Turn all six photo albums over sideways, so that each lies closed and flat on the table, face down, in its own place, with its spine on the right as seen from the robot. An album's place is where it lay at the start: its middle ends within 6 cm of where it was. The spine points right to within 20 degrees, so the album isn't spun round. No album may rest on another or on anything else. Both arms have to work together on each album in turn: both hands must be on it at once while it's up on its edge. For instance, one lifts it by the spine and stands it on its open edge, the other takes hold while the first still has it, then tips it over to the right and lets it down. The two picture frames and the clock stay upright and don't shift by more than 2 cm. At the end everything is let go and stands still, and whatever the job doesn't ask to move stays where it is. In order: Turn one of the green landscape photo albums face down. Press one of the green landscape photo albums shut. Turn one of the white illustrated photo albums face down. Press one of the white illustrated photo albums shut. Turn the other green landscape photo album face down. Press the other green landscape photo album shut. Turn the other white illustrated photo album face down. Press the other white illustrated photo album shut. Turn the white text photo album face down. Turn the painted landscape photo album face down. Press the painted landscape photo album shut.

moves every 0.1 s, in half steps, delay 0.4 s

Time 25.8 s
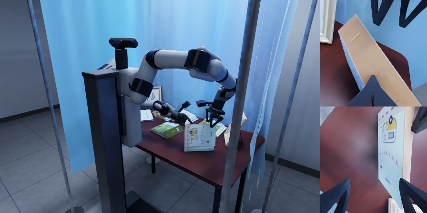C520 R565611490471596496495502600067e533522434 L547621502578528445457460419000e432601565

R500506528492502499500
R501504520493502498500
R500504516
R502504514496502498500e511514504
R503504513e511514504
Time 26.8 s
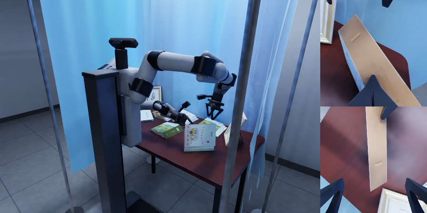C520 R569608502474595483498517599079e540527441 L547621502578528444457460419000e432601565

L499500496
hold
hold
hold
hold
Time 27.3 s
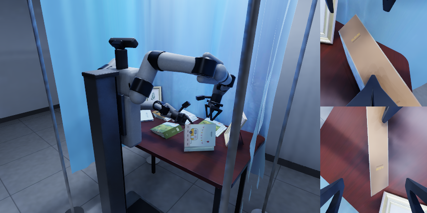C520 R568610503473594481497519598079e541528442 L548621503578528445457460419000e431602564

hold
R490528495506494500496 L500498494
R483558489514490501500 L501498492
R481550487510492502500 L500500494
R485546482501496502489 L498502491
R486554486502498499489 L499502490
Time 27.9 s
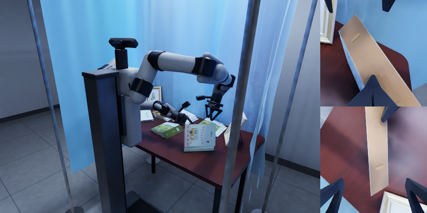C520 R568610503474595481498519598079e541529442 L548621503578528445457460419000e431603564

R487546490503498500495 L498502491
R487534488498500501460 L498502494
R495518497500500500460 L498504494
R498508501502500499471 L498506494
R501502502502500499487 L499506496e497512487
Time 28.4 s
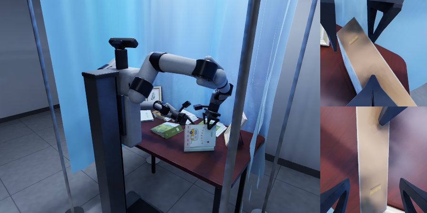C520 R564624500474595485493514599064e541531441 L548620501578527444456460420000e432603563

R501502502502500499487 L500506497e497512487
R501502502502500499487 L497508497
L499506498
L500504500
R494488508513492500490 L492492499
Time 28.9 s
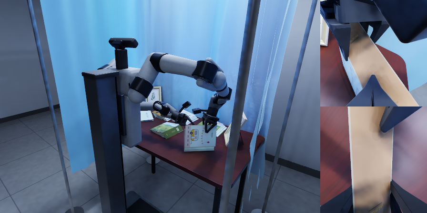C520 R563627498473595484494515599034e541533441 L548620499578527444456460419000e432604562

R484476516524486501490 L483482499
R477476522531482503490 L480482498
R477482517529482504490 L479494500
R485490510528484505490 L463496515
R485494513526482507490 L452484530e453490519
R487498516526482507490 L455482546504500505500e452482527
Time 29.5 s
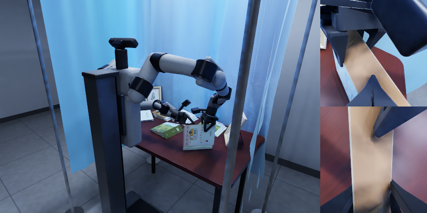C520 R560626501473596492487504599034e541532440 L547616498579526444455461419000e431605561

R487502516526484507490 L462486558502500506500
R490504516526484509490 L469504563503502510500
R489504517526482509490 L478508571506502510500
R488506523527482511490 L483512569509504511500
R485506523526482512490 L480510566509504511500
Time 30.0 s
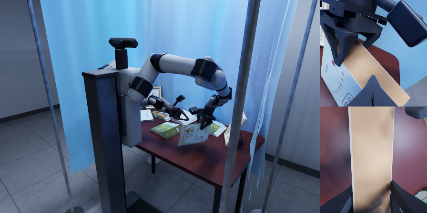C520 R556624505468594511473479594034e540531439 L538611504578527444456461419000e424602565

R488508523524482513490 L481514568509504514500
R488510523524482516490 L480520566510504515500e488442539
R489516527524484516490 L483530561511504517500e494444534
R486522527524482516490 L483544561512506521500
R486530530523482518490 L483548545510506521500
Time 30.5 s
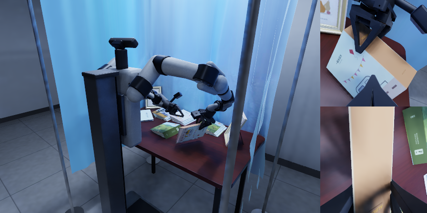C520 R554626509459588526463458583034e543536441 L534613518574536443456461419000e418594573

R486538530522482520490 L485548541511504519500
R490540513509490511516 L489550533511504519500
R492536496494498502516 L491552526511506519500
R503534485488500495527 L504556505510506518500
R511530491491500492517 L517552483509506514500
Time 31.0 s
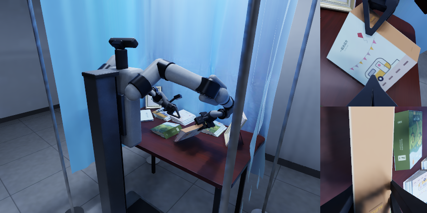C520 R553632517444574536456436563034e547551446 L529622531563552442457462418000e418584580

R509538492491500492524 L529540463505502506500
R509548492491500492516 L534530456503500503500
R513528484493500495519 L537528451
R513506478497500500512 L533530452
R513494484500500500506 L520518470
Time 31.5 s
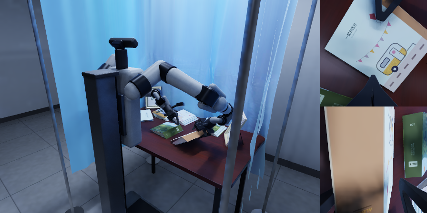C520 R553641516443576532455439565067e548560449 L530635534552565445459462417000e425584579

R513494481 L511524485
R513496478 L506536495
R510498478 L504538492
R507496486 L502520490
R507496486e498510491 L502516496
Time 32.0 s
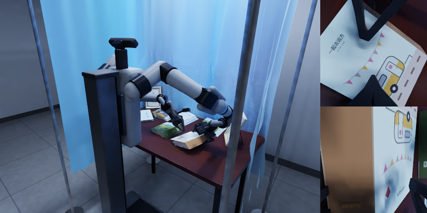C520 R556646513446579529452442566089e548562449 L537641524551566445459462417000e434591574

R508496485e497512490 L500518500
R503500482 L497522500
R497502484 L499516498
R498498488 L499512498
R502496490 L499510498
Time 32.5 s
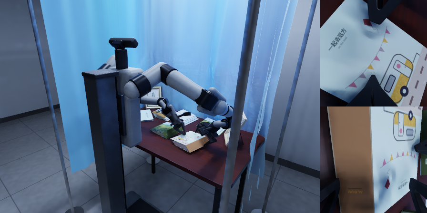C520 R559646511446579531453442566089e547563448 L538647523551567446460463416000e435593572

R505496488 L497510500
R505496488 L497510500
R506498485 L497508500
R504498489e498510494 L497508500
R501498492e498508494 L497508500
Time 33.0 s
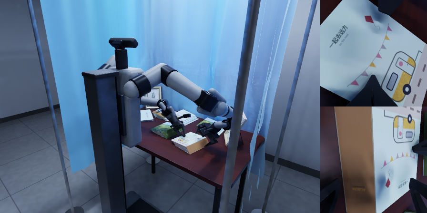C520 R559646509446579530453442567089e547564447 L538650523551567446460463416000e436593572

R495500491 L497508500
R492500494 L497508500
R496498495 L497508500
R496498495 L496508501
R496498495 L496508501
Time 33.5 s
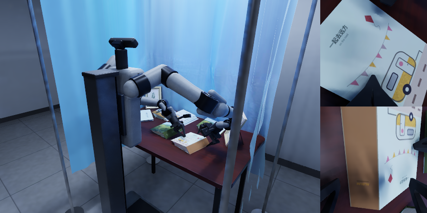C520 R561646508447579530452442566089e547565446 L538650523551567446460463416000e436593572

R496498495 L496508501
R496498495 L496508501
R496498495 L496508501
R496498495 L496508501
R496498495 L496508501
R496498495 L496508501
R497498497 L496508501
L496508501
L496508501
L496508501
R505466496500500500479 L491482505
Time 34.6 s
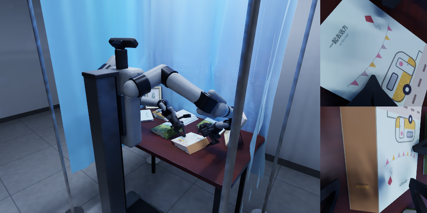C520 R561646507446579530453442567089e547565446 L538650523551566446460463416000e436593572

R509436495500500500479 L488458510
R525428502496504495468 L500440521502498499500
R537432513495510491480 L509446545504492499500
R544462528492522491476 L521466559507488499500
R552488537490530488487 L528480555509486498500
R557500552490532485481 L533486558509484498500
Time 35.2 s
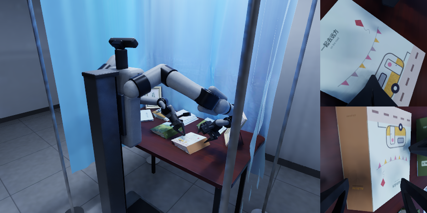C520 R560639506444578529454442568061e547560445 L537645521551565444459462418000e435593572

R552500561493532485488 L535490560508484501500
R553502560496532485485 L538484557509486498500
R554504551494532487491 L538482554507486496500
R553506550494534487493 L538484557507484496500
R549506552494534487500 L539484559509484498500
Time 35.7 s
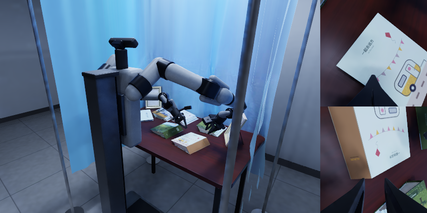C520 R569634511455584530464452580025e548551449 L542640533556568453467467412000e435590575

R549506552495534488494 L538482557509486495500
R549506552498534488500 L539482559509486495500
R545506551501530489500 L535486557509486498500
R538506542499526490500 L531484550507486496500
R531504537501520492500 L527484538506490495500
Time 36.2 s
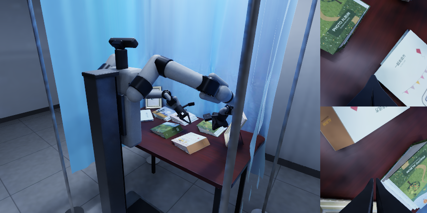C520 R583637525477591535488462592002e549550453 L551638548562571466479473406000e440589574

R515500524502510496500 L517490523505494496500
R514500520502510496500 L514490522504494499500
R521500519500512494500 L515486524503494497500
R515500521502510496500 L516486526505494496500
R512498521503508497500 L512490524504496499500
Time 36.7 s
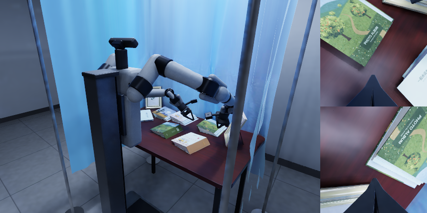C520 R592639533493593537506463593000e549551456 L557637558566571475488478403000e444588574

R514498517502508496500 L511490519503496497500
R512500514500508497500 L511486519
R512498514500506497500 L510488515503496497500
R510498515502506499500 L510488518
R512498514503506497500 L510488515
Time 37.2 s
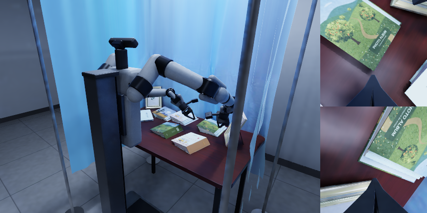C520 R595640537498593537512463592000e550553458 L560637562567571479491480402000e446587574

R512496511503506497500 L509490516
R509496508 L507490512e502506496
R506496508 L506488508e502506496
R506496508 L504490502
R506496508 L502492499
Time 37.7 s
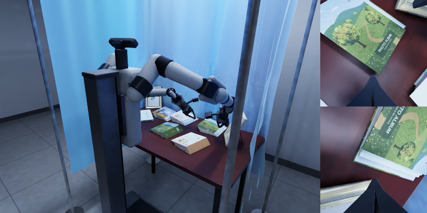C520 R596641539501593537515463592000e550553459 L561636564567571481492482402000e447587574

R506494508 L502492499
R507496505 L502492499
R505496506 L502492499
R507496505 L502492499
R507496505 L500494497
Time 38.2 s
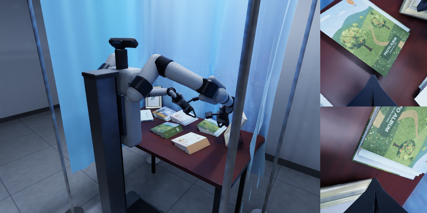C520 R597641539501593537516463592000e550553459 L562635566569571483493483402000e447587573

R507496505
R507494505
R507494505
R504498505
R504498505
R504498505
R504496505
R504496505
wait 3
R499528508 L506528500502498499500
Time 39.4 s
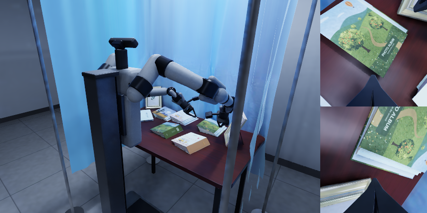C520 R597640539502593538516463591000e550554459 L562634565569570482492483402000e447587573

R496558514 L508558501
R491554511 L503556497
R487562500 L500558487
R499568498 L511560488
R499550498 L508548491
R478528505 L510526478
R476506512 L526504472
R461502512 L507496481
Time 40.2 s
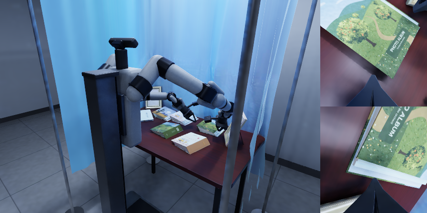C520 R598650542503592538517462591000e550560463 L563645567569570484494484402000e448590571

R449502501 L476498497
R436504499 L463498503
R431508498 L455506506
R434510493 L456506503
R434510490 L459502504
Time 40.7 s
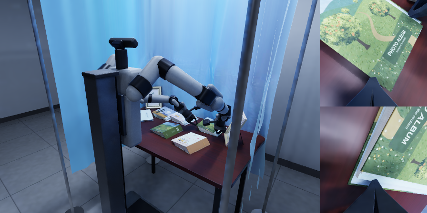C520 R595654543505592538518462591000e549563463 L565649563569570484493483402000e451591568

R436512489 L460502505
R434512490 L458502506
R453512490 L476502499
R454514492495496504500 L477506501
R453514490 L473508502
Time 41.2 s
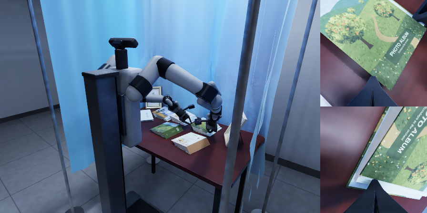C520 R581653544505592540517460590000e549559458 L555649566569571484493484402000e441592572

R445514491497496505500 L470508502
R461514491498496504500 L480510498
R467514489 L483508496
R465514490 L483508496
R464514491495498504500 L483508496
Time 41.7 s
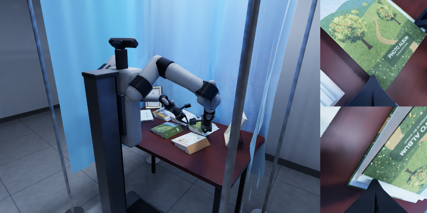C520 R574653544506592539517460590000e548557455 L550648567570570483493484402000e435592574

R468514490 L485508494
R468514490495496504500 L486508496
R471514490497496503500 L488508495
R471514490 L488508495
R469514492498496504500 L486508493
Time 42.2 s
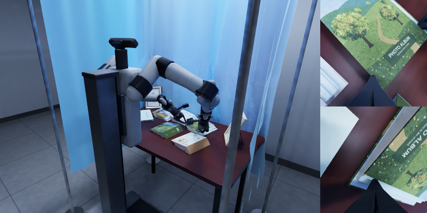C520 R569653544506592540517460590000e548556454 L546648569570570484493484402000e431591575

R474514491498496504500 L489508493
R478514490497496503500 L494508492
R479514491495496504500 L495506491
R481514490 L495506491
R481514490 L495506491
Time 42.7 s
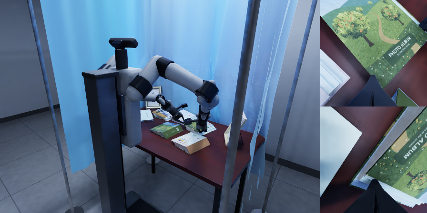C520 R567653544506592539517460590000e548556454 L544648569570570484493484401000e430591576

R482514491 L496506493
R482512491 L496508493
R482512491 L496506493
R482514491 L496506493
R482512491 L498506494
R482512491 L496506493
R482512491 L498506494
R482512491 L496506495
R482512491 L496506493
R482512491 L496506495
R484510493 L498506494
R484510493 L498506494
R484510493 L496506495
R485510494 L496506495
R486510493 L498506494
R486510493 L496506495
R486510493 L496506495
R486510493 L496506495
R486510493 L498506494
R486510493 L498506494
R486510493 L496506495
R492484481 L485466507
R500458469 L471426519
R510432478503498500500 L493422529510508499500
R532416491506500495500 L520440549524514498500
R542432512513492494500 L531476540528522500500
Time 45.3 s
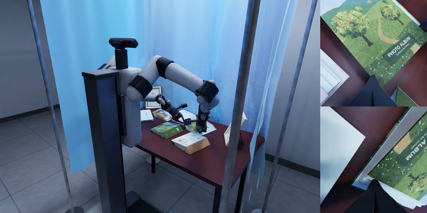C520 R566654544505592539517461590000e548556454 L544649569570570484493484402000e429591576

R546460521518486493500 L536500533528526500500
R551482520521486490500 L540504526527526498500
R542494519519484492500 L542500525529526497500
R539494525520484493500 L544498528529528497500
R544490528522486492500 L544498528527528498500
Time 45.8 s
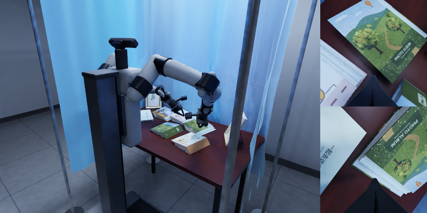C520 R566641541500591542511458590000e547547449 L543637576567573484481496402000e429580581

R541492523521488490500 L539500525524524498500
R534494519518490493500 L534498519521522498500
R527494516516492494500 L527500514517518499500
R520492512509496495500 L518498509510510499500
R516492510507496496500 L515498506508508501500
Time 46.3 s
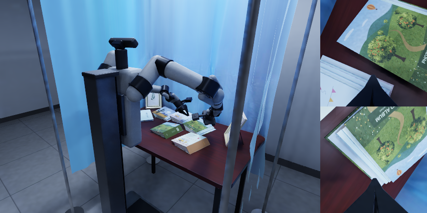C520 R575639545498583556497444583000e548551451 L552639582564575486461517410000e438575582

R519490510509496495500 L514500507510510499500
R523490509509498495500 L515498508510510499500
R518494509506496495500 L512500508508508501500
R518492509508496494500 L514498507508508501500
R516490510509498495500 L512498505507508499500
